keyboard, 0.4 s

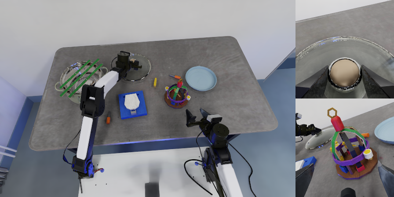R 218 759 365, -35 20 91, 88 42 25, 88. L -116 818 752, 24 53 81, 96 0 -29, 46. Camera 891, -2 87 50, 100 2 0

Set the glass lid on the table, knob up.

L> a2 f21 s5 k3 j1 x46
